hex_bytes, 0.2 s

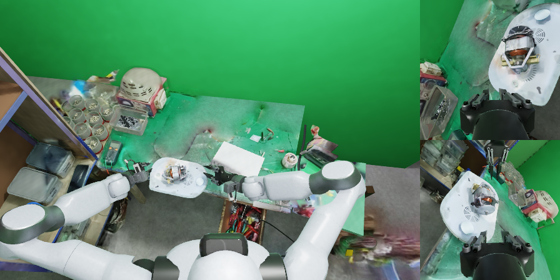R -7 1194 481, -70 52 50, 1 -69 73, 35. L -277 1198 500, 24 76 60, 28 54 -79, 24. Camera 1282, 1 88 48, 100 -1 0

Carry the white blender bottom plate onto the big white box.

87E7187357128B46D79807C78D672C9248AE90DAA3
